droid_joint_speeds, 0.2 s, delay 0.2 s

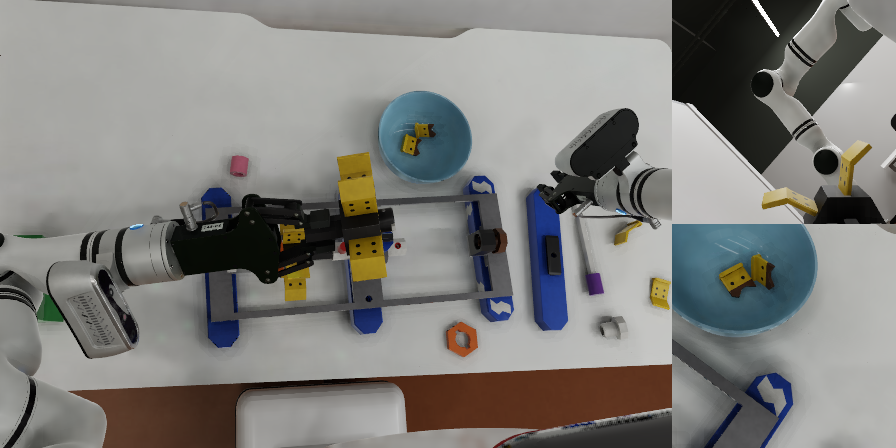R joints 86 74 -41 89 -10 -11 -46, 394 -275 120, 34 2 -94, 65 -73 21, 23. L joints -28 -100 -68 -13 26 -120 180, 271 118 357, 7 -96 28, -65 -26 -71, 22. Camera 153 197 892, 23 -17 -96, -5 -98 17

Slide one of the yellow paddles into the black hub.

[-0.25, -0.20, 0.05, 0.03, 0.17, 0.05, 0.21, 0.59, 0.00, 0.00, 0.00, 0.00, 0.00, 0.00, 0.00, 1.00]
